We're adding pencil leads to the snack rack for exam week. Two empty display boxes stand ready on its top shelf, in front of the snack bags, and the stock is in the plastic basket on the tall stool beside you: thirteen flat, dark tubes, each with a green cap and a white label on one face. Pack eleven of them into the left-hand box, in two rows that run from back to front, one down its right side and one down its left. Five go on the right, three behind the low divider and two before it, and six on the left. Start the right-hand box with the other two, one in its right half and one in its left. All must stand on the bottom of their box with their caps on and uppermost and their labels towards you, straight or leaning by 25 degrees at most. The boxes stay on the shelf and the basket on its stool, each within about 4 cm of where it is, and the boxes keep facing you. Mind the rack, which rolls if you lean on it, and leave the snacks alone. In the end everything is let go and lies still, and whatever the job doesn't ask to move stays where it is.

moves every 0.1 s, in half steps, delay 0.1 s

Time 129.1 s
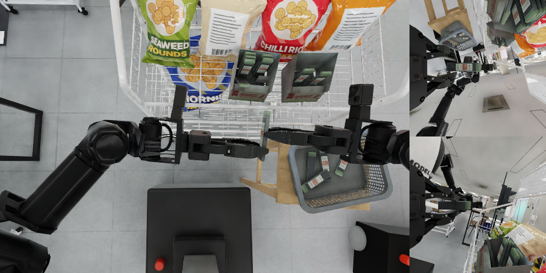C583 R537629265400501508503596527029e620591192 L541632257600500492498404473034e420609208

L500500500500500500491
L500500500500500500491
L500500500500500500491
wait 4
R500500500500500500516
R500500500500500500516
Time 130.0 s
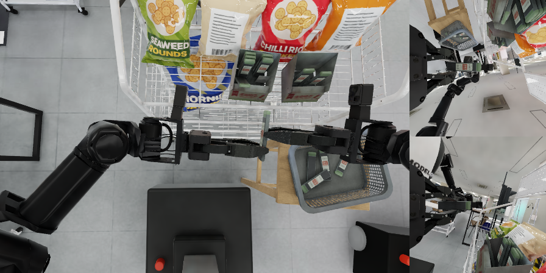C583 R537629265400501508504596527029e620591192 L541632257600500492498404473029e420609208

R500500500500500500513
R500500500500500500506
hold
hold
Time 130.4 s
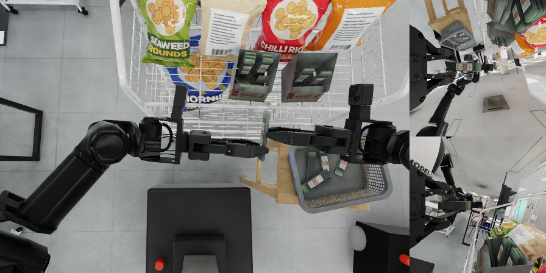C583 R537629265400501508504596527043e621590192 L541632257600500492498404473029e420609208

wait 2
R517494500497504491500
R536490500491508482500
R534490511483510469500 L497506505507498507490
R518494520475512461500 L495510511515496517490
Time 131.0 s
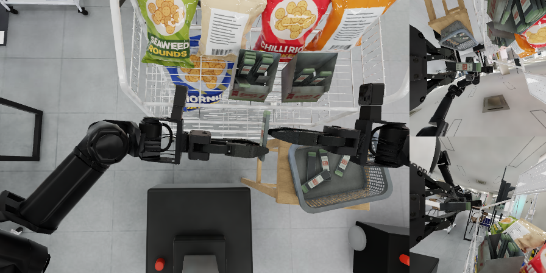C583 R541628266401512512514597521043e623587191 L541632257600501493499404472029e419608208

R501486523476512464500 L486520524532490534490
R496486524478510465500 L480530537547486549490
R494490520476512464500 L474534542557484558490
R498494521474514463500 L474536545564484566490
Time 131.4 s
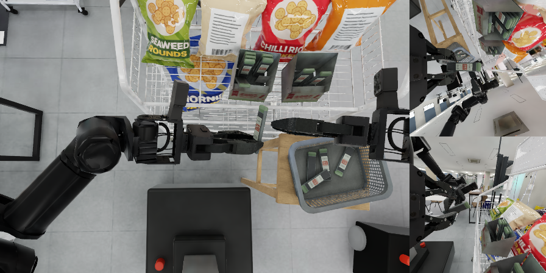C583 R541627271410540516540592501043e627580193 L538639263595531505529418450029e415607207

R498500521474518463500 L475534548566484569490
R495502521475522461500 L476536546568484571490
R493506522475526461500 L479534541566484567490
R489506524478528461500 L485534536563486564490
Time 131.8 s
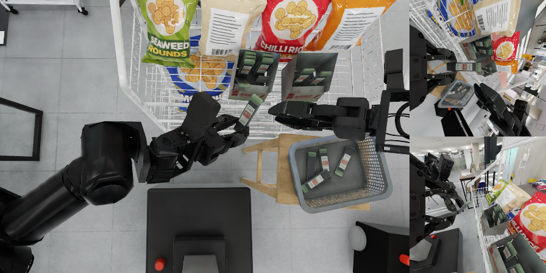C583 R542627277430569519564572472043e629574197 L530649277561565546570484430029e418606210

R487506523482530459500 L490532529553488558490
R484504520487532459500 L495526525547490551490
R485508519494532462500 L495518518531494533490
R488512518500532461500 L502512504513498516490
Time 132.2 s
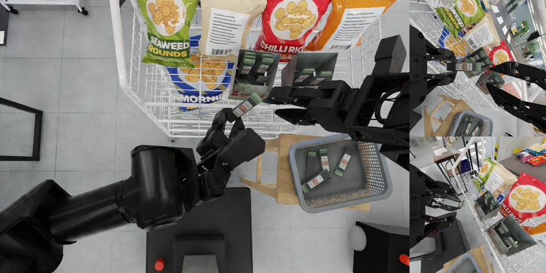C583 R542630282457587523572549451043e626576202 L527654282534562570573530438029e427609212

R489508509501522474500 L495504507505498506490
R483500503502512487500
R498502503501508491500
R493500500e499492509
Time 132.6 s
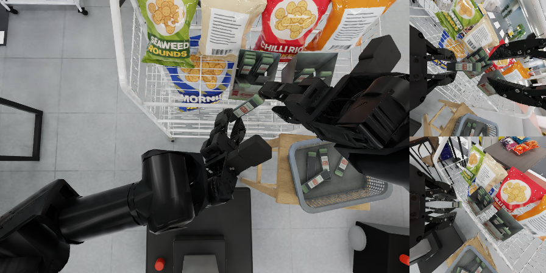C583 R540631284476593529571537440043e620582208 L527655283531561573572535440029e430610213

Re505488503
R504500501
hold
hold
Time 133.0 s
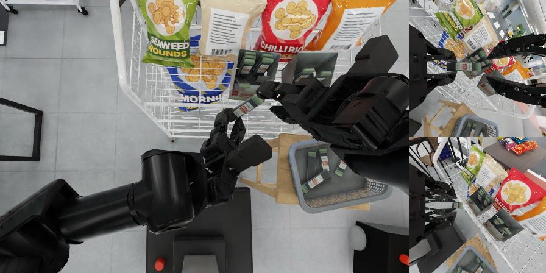C583 R540631284477593529571536440043e619582209 L527655283531561573572536440029e430610213

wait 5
R495514504
R489526509497500501500
R485542512
R484548516497500501500e485504519
R488538511e492496516
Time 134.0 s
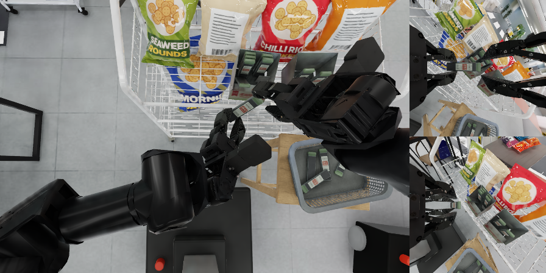C583 R538637286477593528571536440043e617584210 L527655283531561573572536440029e430610213

R494524508
R497510505
R498502503
hold
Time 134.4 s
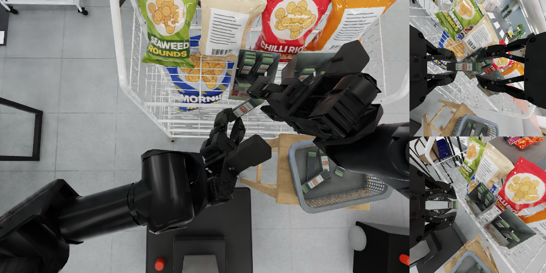C583 R537642287477594527571535439043e616584212 L527655283531561573572536440029e430610213

hold
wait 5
R500500500500500500476
R500500500500500500476
R500500500500500500481
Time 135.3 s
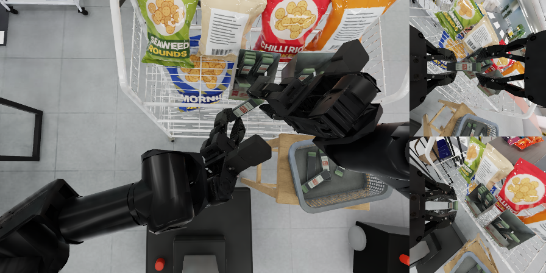C583 R537641287477593527571535439034e616584212 L527655283531561573572536440029e430610213

R500500500500500500492
R500500500500500500492
R500500500500500500492
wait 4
L501500498500500500516
L500500500500500500516
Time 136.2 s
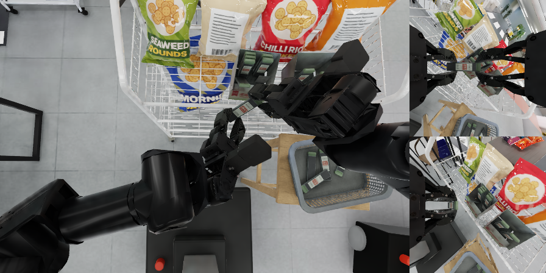C583 R537641287477593527571535439029e616584212 L527655283531561573572536440030e430610213

L500500500500500500513
L500500500500500500506
hold
hold
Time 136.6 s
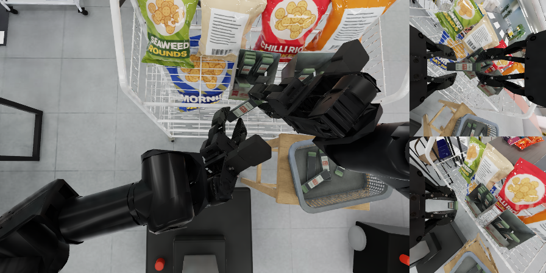C583 R537641287477593527571535439029e616584212 L527655283531561573572536440042e429609212

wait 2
L499496494
L497492491498500499500
L490484476482506480500
L481476468468510466500
R502498504502496497490e506482509 L463464462457510454500
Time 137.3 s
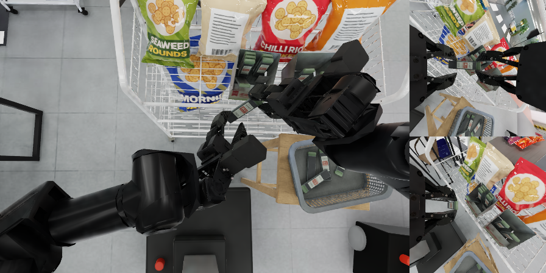C583 R537642287477594527571535439029e616583213 L526652278542565563572518433043e421607210

R504494508507492493490e508476510 L458458455451512445500
R516484518519482479490 L439454454446512441500
R520476523527472470490 L434454448441514438500
R524468529534464465490 L428454449439514437500
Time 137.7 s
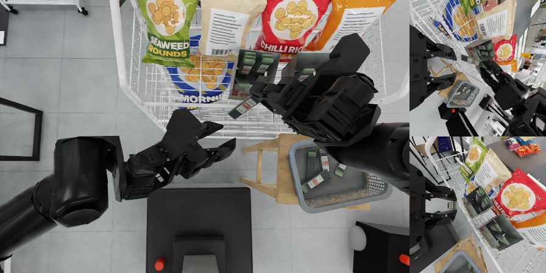C583 R538639290483592534580533450028e617580214 L520643266573559533561466428043e403601203

R531464533539460461490 L426458449439514437500
R528466534539460461490 L432460451441514441500
R523470530539460461490 L438464453443512445500
R515482525534466465490 L450470459451512452500
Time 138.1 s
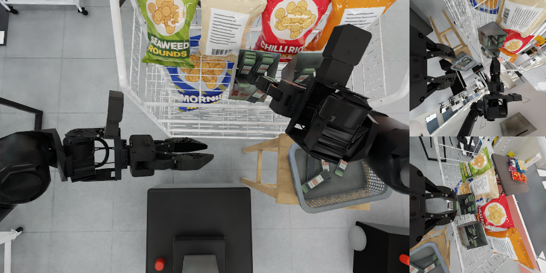C583 R544632298495583556597518483028e620575215 L508632254597526503524417449043e391593195

R510494517527470470490 L458478466458510459500
R504502508515480481490 L477486480475506473500
R505502503507492490490 L490494490486502485500
R501500503505498496490 L497498493495502494500
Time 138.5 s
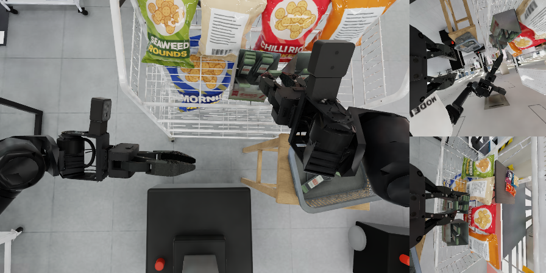C583 R545631301498573569600501502028e621573214 L501627248600500493498404471043e391593195

hold
R498502496
R499502497
R499502497
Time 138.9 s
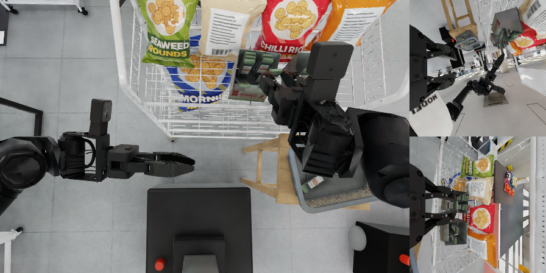C583 R545631301498572570600500503028e620574215 L501627248600498492496404472043e392594195

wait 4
R503502517500504500490
R504502534500510500490
R505506557500516500490
R506510569502520501490
R507530553503514499490
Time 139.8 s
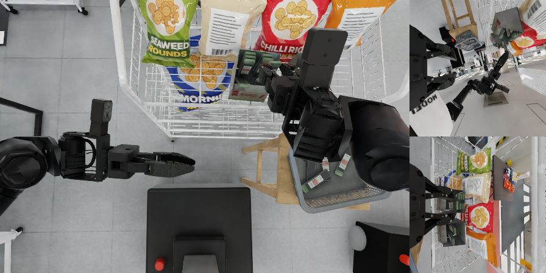C583 R546633311505572569600500493028e616577218 L501627248600498492496404472043e392594195

R506548531501508498490
R504540508
R500534500
R501532503
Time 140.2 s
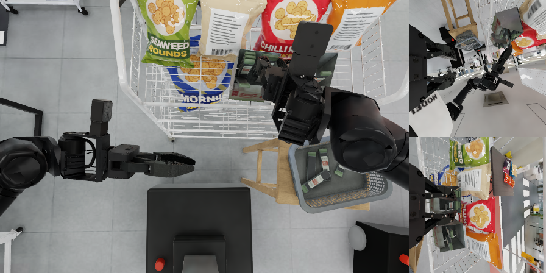C583 R547639314508571570599500489028e612580221 L501627248600498492496404472043e392594195

R501540498
R501530498
R500522500
R499518502
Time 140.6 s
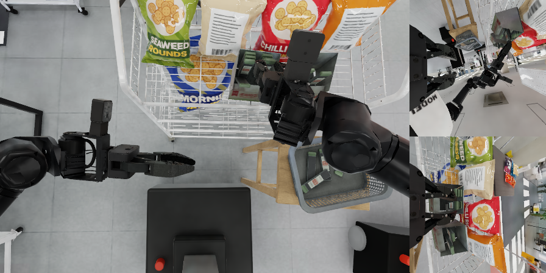C583 R547645314508571570599500489028e611582220 L501627248600498492496404472043e392594195

R500518500
R500516500
R502516501
R501514503
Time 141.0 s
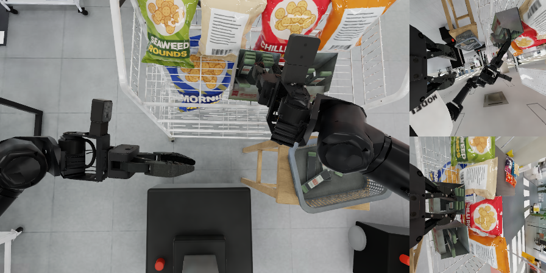C583 R547648314508571570599500489028e611583220 L501627248600498492496404472043e392594195

R499514502
R499508502
hold
hold
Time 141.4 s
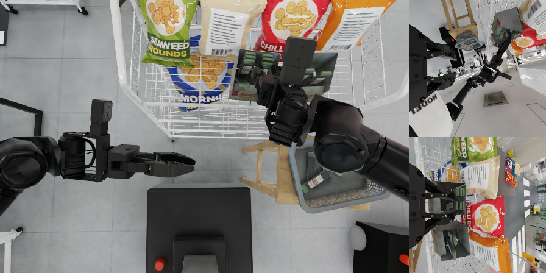C583 R547650315508571570599500489028e610584220 L501627248600498492496404472043e392594195

hold
R500500500500500500514
R500500500500500500508
R500500500500500500506
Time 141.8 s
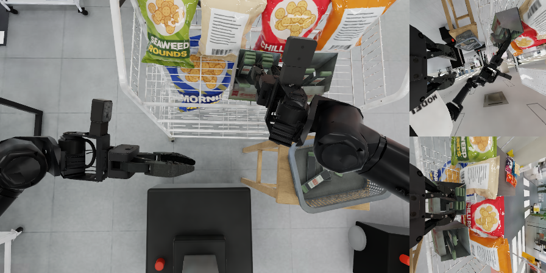C583 R547650315508571570599500489032e610584220 L501627248600498492496404472043e392594195

hold
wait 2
R498490489
R497480479
R492466458506500499500
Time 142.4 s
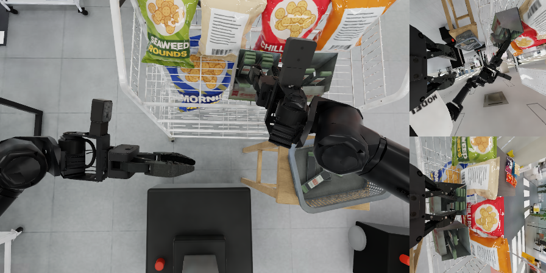C583 R546649313508571570599500489036e611584219 L501627248600498492496404472043e392594195

R488456443510500500500
R468472433522498500500
R462492431531500497500
R452520424531498497500
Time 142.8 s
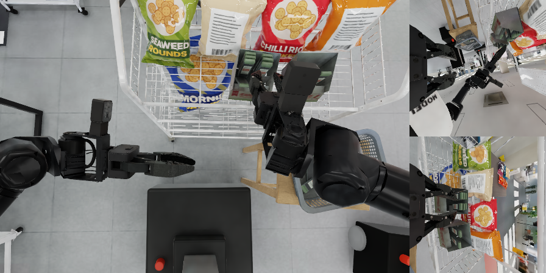C583 R543641302510558581599499488036e612588213 L501627248600498492496404472043e392594195

R448526431534498496500
R457540454532500495500e458574452
R463552472528498497500e451572452
R483544489518500498500
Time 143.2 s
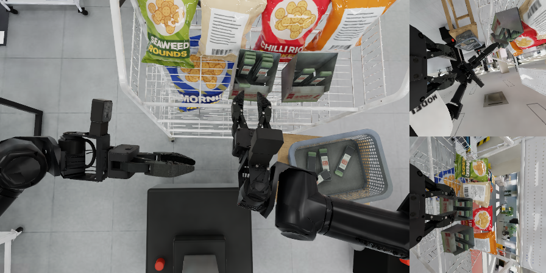C583 R534645294509538592599500490036e607599207 L501627248600498492496404472043e392594195

R495530497511502498500
R496512502506502499500
R498508499
hold
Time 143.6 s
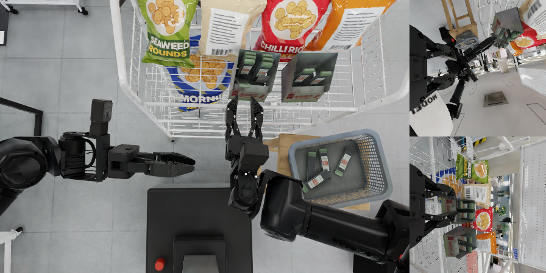C583 R532650293510531594599500489036e602604203 L501627248600498492496404472043e392594195

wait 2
R502504511500498500507
R503506524499496502507
R505508539499496502505
R508506549
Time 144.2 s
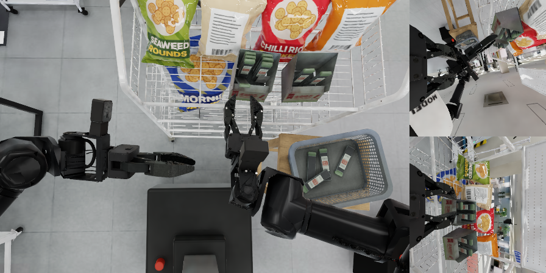C583 R532652296508532594600501492042e601604203 L501627248600498492496404472043e392594195

R507506539e492506502
R502502526e492508497
R503502509
R502500504
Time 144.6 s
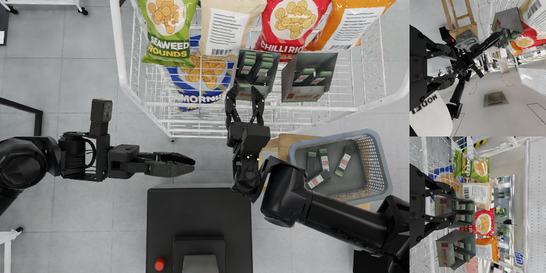C583 R533653302508532594600501492042e600605204 L501627248600498492496404472043e392594195

hold
hold
R499498502500500500478
R499498502500500500478
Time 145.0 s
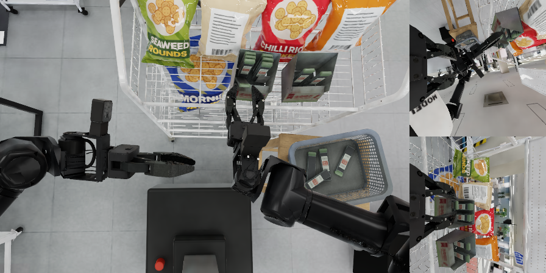C583 R533653302508532594600500492038e600605204 L501627248600498492496404472043e392594195

R500498500500500500482
R500500500500500500492
R500500500500500500492
R500500500500500500492
R501496506493500500490
R500494510484502502490
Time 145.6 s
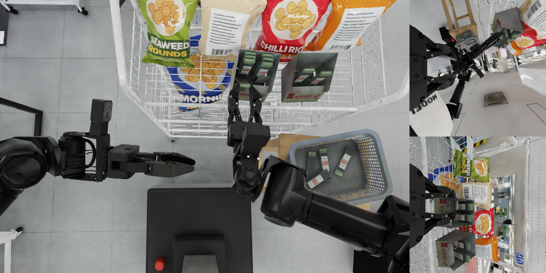C583 R533653302508534594600500491029e601604206 L501627248600498492496404472043e392594195

R502488518474504502490
R504486522469504503490
R507484529466502504490
R509486530467500502490
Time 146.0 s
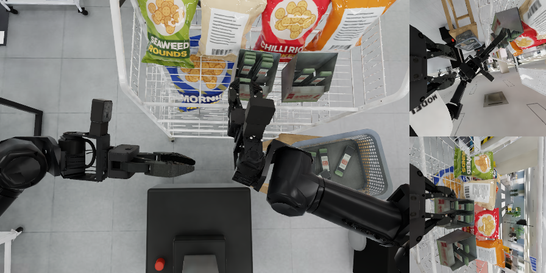C583 R533652305509551586599501489029e602600210 L501627248600498492496404472043e392594195

R509488533467500502490
R511492534469500503490
R513496531474502502490e487486530
R511498527480502501490e484492523
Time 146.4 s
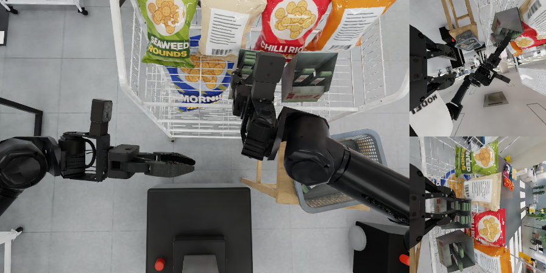C583 R534651312507571570599500490028e601594219 L501627248600498492496404472043e392594195

R505500518487502501490
R505500511
R502502504
hold
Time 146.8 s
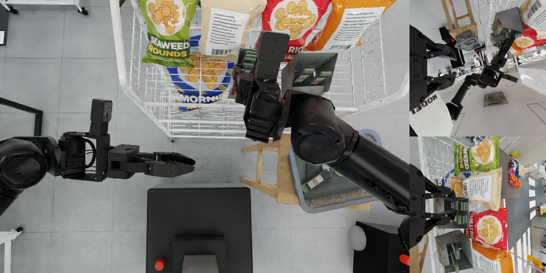C583 R535651314507575566599500489028e599593222 L501627248600498492496404472043e392594195

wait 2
R502502504493502500490
R502500508486504500490
R503500507490504500490
hold
